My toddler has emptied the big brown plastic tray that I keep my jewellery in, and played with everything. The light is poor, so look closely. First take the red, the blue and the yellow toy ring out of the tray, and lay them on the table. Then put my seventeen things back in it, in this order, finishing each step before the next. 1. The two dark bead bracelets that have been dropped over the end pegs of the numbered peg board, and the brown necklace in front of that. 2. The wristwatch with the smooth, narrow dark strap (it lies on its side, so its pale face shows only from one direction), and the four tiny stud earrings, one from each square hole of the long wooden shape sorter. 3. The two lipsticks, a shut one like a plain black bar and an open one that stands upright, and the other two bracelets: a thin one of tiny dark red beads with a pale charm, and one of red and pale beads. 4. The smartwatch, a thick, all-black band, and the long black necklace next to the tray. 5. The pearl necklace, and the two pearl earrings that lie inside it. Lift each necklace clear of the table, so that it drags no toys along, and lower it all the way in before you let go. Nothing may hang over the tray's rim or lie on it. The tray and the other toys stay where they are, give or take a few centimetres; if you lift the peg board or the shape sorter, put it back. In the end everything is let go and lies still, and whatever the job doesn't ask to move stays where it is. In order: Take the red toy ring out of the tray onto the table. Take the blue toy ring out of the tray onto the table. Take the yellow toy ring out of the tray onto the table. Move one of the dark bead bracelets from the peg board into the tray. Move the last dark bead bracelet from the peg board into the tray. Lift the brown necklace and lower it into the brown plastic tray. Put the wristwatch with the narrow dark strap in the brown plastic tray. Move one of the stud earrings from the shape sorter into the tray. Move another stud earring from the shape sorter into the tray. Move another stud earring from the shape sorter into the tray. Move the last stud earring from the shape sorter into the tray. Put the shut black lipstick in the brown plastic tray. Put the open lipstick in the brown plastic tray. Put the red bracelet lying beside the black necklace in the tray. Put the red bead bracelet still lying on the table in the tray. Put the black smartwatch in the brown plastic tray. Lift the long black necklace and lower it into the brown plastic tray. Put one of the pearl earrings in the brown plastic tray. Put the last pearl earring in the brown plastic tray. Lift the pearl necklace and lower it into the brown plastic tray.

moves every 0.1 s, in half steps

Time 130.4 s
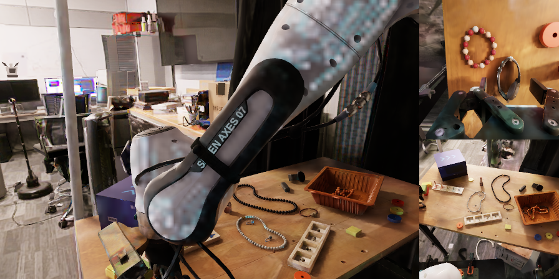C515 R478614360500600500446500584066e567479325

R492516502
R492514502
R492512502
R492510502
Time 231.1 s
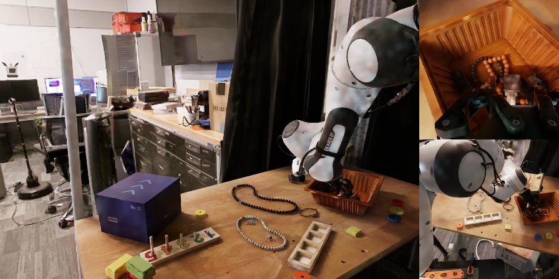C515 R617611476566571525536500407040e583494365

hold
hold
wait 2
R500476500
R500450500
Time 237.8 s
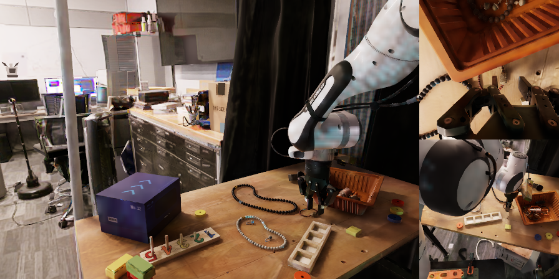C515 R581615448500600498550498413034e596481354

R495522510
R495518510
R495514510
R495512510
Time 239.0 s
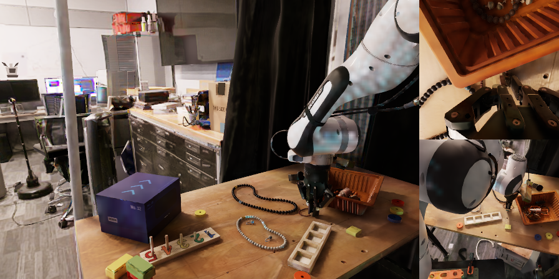C515 R580617450500600500549500413010e595482356

R500498498500500500490
R500498498500500500490
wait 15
R502474498
R502450498
R502404498
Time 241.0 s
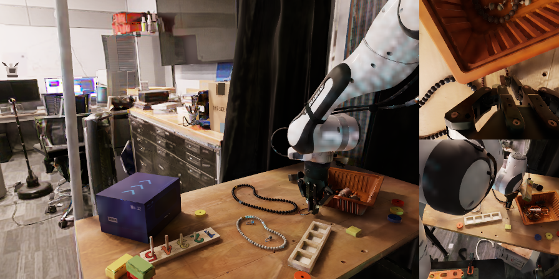C515 R579614450499600501548501412010e596480354

R502368496
R508352498
R514348505
R531376520
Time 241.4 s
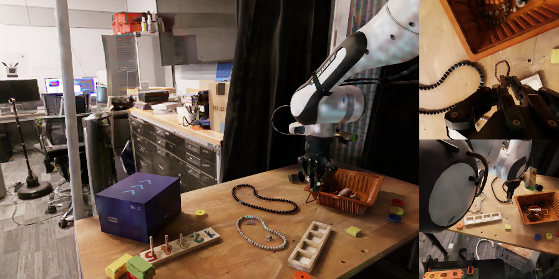C515 R579593450498600501548502413010e600475345

R546404533
R561444550
R573472564496498496490
R578494572496496496490
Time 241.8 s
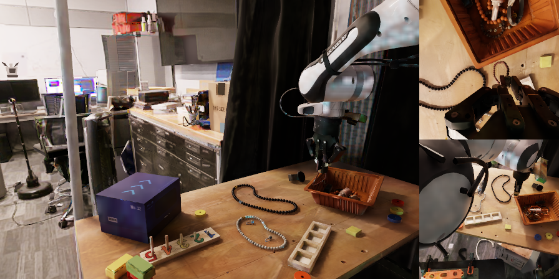C515 R587582454498600502547503412010e602473342

R578506580496494496490
R572526582494494496490
R563540584494494498490
R548566573494496498490
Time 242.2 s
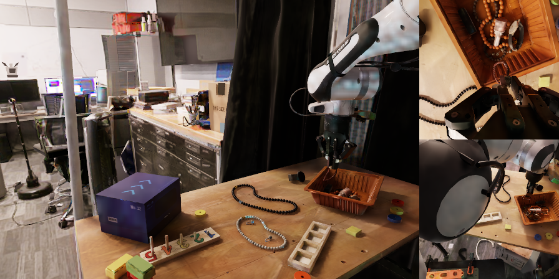C515 R599584463500600502547502412010e603477349

R535584560494496500490
R518600545496496500490
R506600538
R500578532
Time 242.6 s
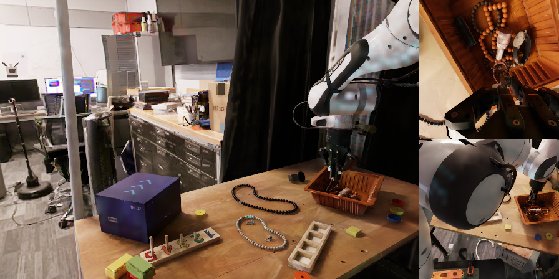C515 R603596467500600500546500411010e602482357

R497566526
R497556524
R497550522502494502490
R495548520
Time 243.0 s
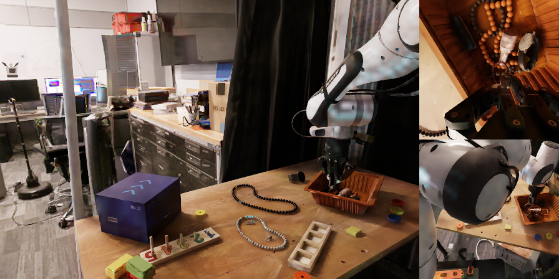C515 R603604468500600500547500412010e601485361

R497538518
R497536516
R497532516
R497532516
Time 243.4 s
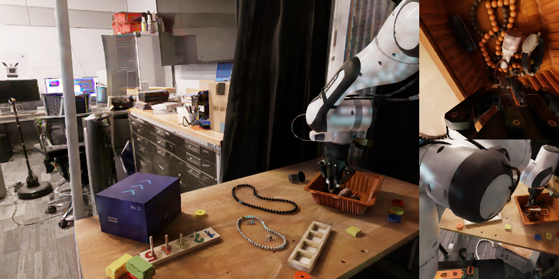C515 R603607468500600500547500412010e601486362

R495532514
R495532514
R495534514
R497528514
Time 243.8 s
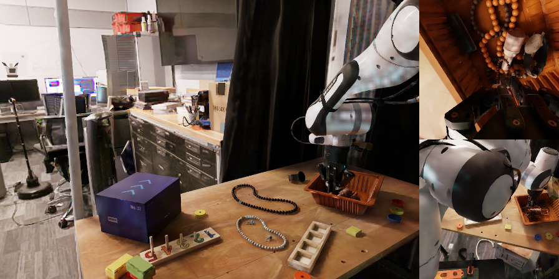C515 R603610468500600500547500412010e601487364

R497522512
R497518512500496500518
R497514512500496500518
R497514512500496500517
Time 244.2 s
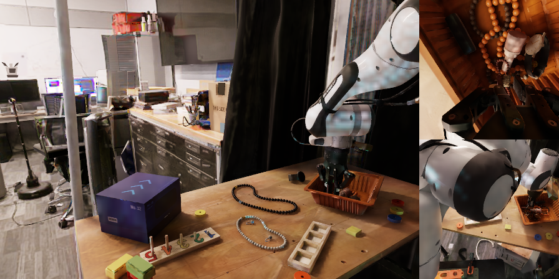C515 R603611468500600500547500412023e601488364

R497514512500496500509
R497512514
R497510512
R497506512
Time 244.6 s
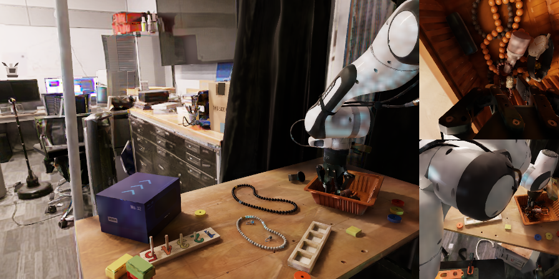C515 R603612469500600500548500412028e601489365

R498502508
R498498504
hold
R500496498
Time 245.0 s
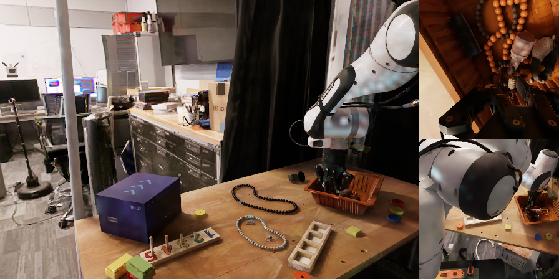C515 R602612470500600500548500413028e601489366

R500498496
R500498494
R500498494
R500498494
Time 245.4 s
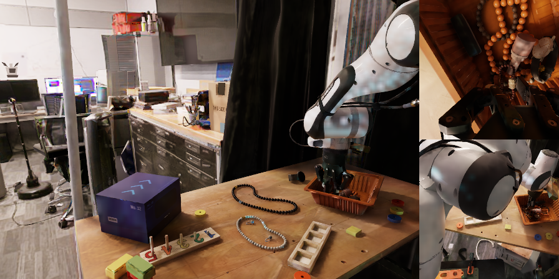C515 R602612470500600500548500413028e601489366

R500498494
R500498494
R500498494
R500498494
R500498494
R500498494
R500498496
R500498496
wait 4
R500474498
R500448498
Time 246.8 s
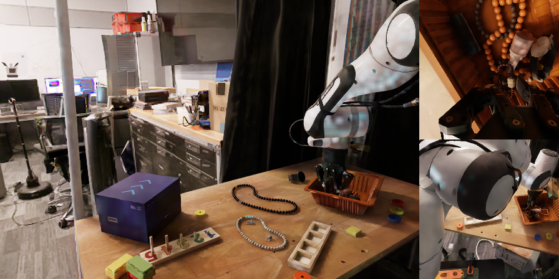C515 R602611470500600500549500413028e600488365

R492422492
R485404485
R468414468500498500540
R457430453500498498540
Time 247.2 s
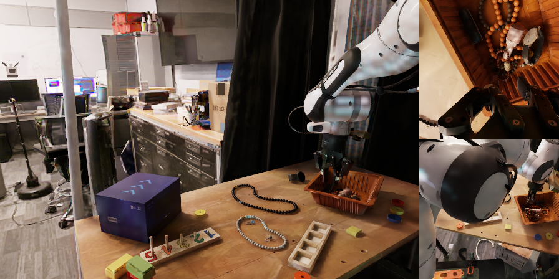C515 R599598468498600500549501413035e601483359

R447462437500498496540
R442484429500500494537
R440498425500500494528
R440502429502500494519
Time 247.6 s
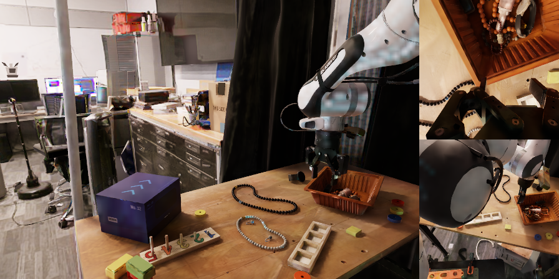C515 R589595457498600497550499413070e600478351

R440500433504498494511
R439498437506498494500
R439498439508498496500
R439496439508500496500
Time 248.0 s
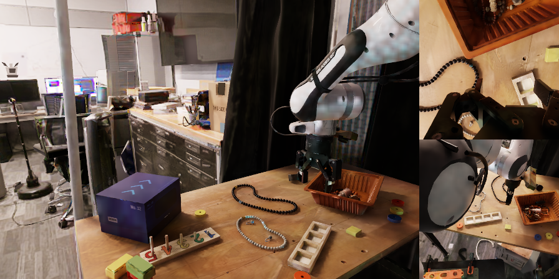C515 R578595446498600497551498414076e599475344

R439496439508500496500
R439496441508500496500
R439496443508498496500
R439496443508498496500
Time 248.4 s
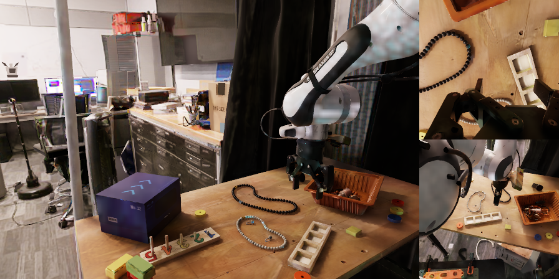C515 R568595435498600496552498415076e599472338

R439496444508498496500
R437494444508500496500
R437494446508500496500
R437494448508500496500
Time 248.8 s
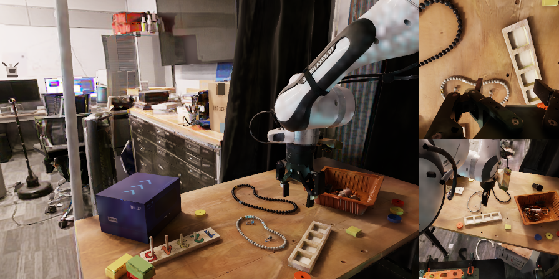C515 R557596424499600496553497415076e599470332

R437494448508498496500
R435494448510498497500
R435496450510498497500
R435496450510500499500
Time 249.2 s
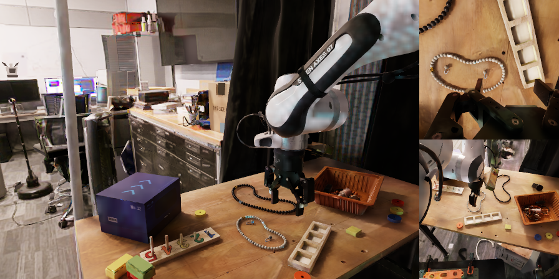C515 R547596414499600496554497416076e599469328

R433494450508500498500
R433494450508500498500
R431494452508500498500
R429494452510498499500
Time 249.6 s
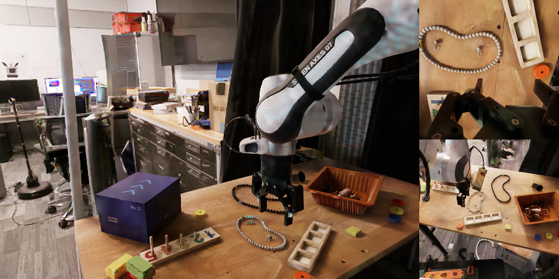C515 R537595403500600496555497417076e598468324

R429494452510498501500
R429496452510498501500
R429496452508500500500
R427494452508500500500
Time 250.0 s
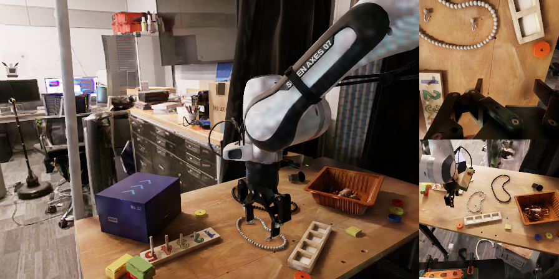C515 R527596393501600497556497418076e597468322

R425494452508500500500
R423494450508500502500
R421494449508500502500
R421496451508500502500
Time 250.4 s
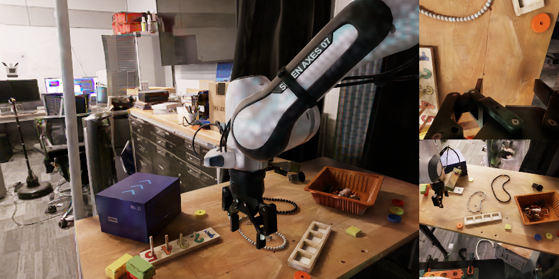C515 R517595382501600497557497418076e596468320

R419496451506500502500
R416496453506500502500
R412496453506500502500
R406496455506500502500
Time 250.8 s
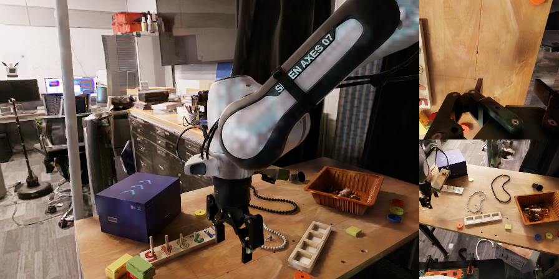C515 R508595372501600498558498419076e594468318

R404500455
R402502456
R402504456504498502500
R400504456
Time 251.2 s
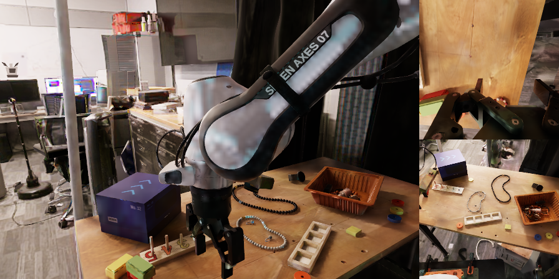C515 R498594361500600498559498419076e591469318

R400504454
R401504452
R399506452504498500500
R399506450
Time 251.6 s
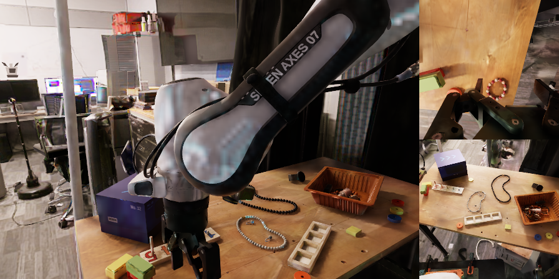C515 R487595352500600499560499420076e586470319

R406520457
R416528463
R429534476
R441538489
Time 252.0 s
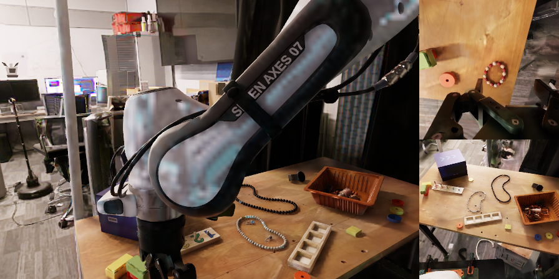C515 R480598344501600499561499420076e580472321

R450538499
R454536505
R458532508
R458528506
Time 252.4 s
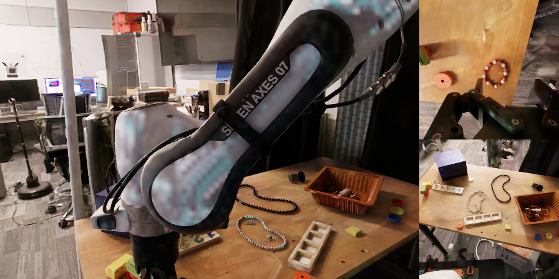C515 R478603343502600499560497420076e576474323

R460524506
R460522506504500504500
R461520508504500504500
R463520510504500504500
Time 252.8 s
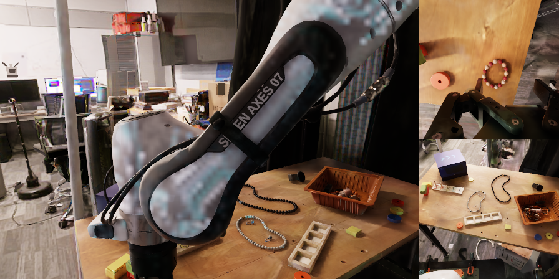C515 R478605342503600499561497421076e574475324

R463514510504502506500
R465510510504502506500
R465506512504502506500
R467504512
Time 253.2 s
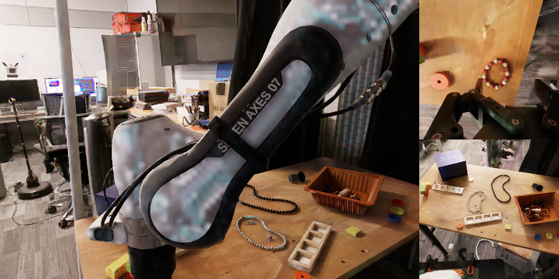C515 R477606342502600498561498421076e574476325

R467504510
R469504510
R473506509
R480506505
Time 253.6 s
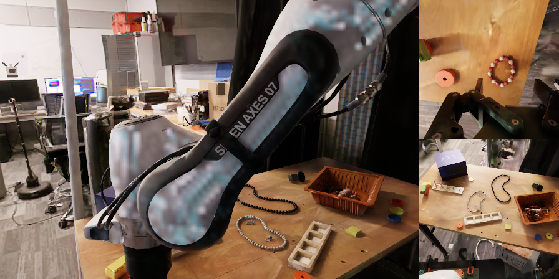C515 R474607343500600500560500420076e573476325

R488504501
R494500500
hold
R502496498
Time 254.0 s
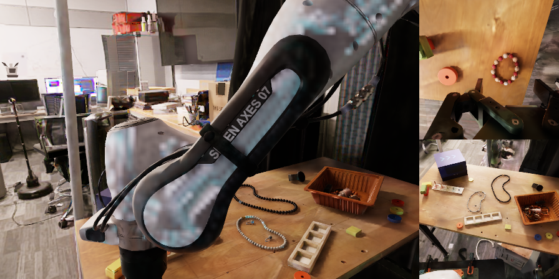C515 R472607343500600500560500420076e571477326

R504498500
R506498500
R506498500
R506498500
R506498500
R506498500
R506498500
R506498500
R506498500
R506498500
R506498500
R506498500
R504498500
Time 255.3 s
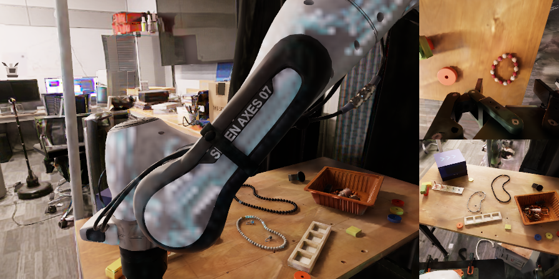C515 R473607343500600500560500420076e571477326

hold
hold
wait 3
R504514504
R508528508
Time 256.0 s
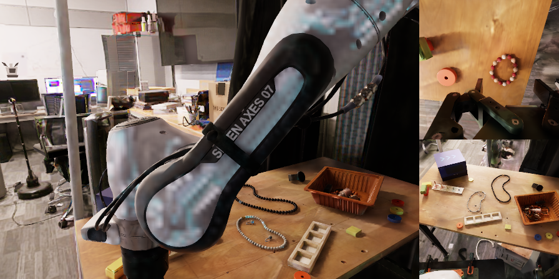C515 R474607343500600500560500420076e572477326

R506538508
R500544506
R494538504
R490536503
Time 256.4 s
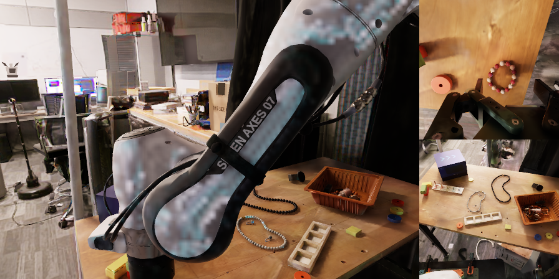C515 R476611344501600500560499420076e571478327

R488534505
R488528505
R488528505
R488528505
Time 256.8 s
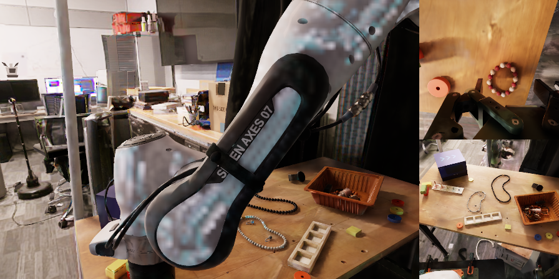C515 R476614344501600500560499420076e570479328

R488528505
R488528505
R488526505
R488524503
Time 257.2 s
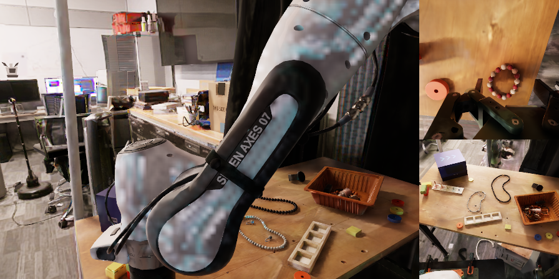C515 R476616344501600500560499420076e569479329

R488522503
R488520503
R488516503
R488516503
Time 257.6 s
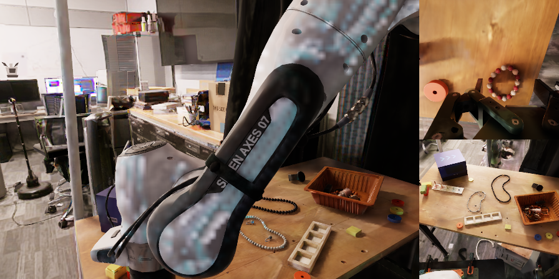C515 R476616344501600500560499420076e568480329

R488514503
R488514503
R490514503500500500460
R490510501500500500460
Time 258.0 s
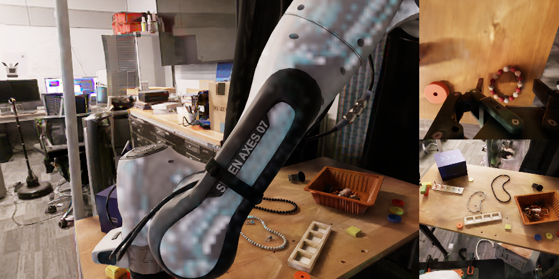C515 R475618344500600500560500420069e567480329

R490504499500500500460
R490498499500500500460
R492496500500500500460
R498498500500500500460
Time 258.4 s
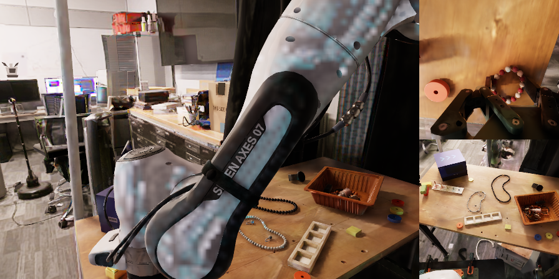C515 R474618344500600500560500420052e567481329

R500500502500500498460
R502500502500500498460
hold
hold
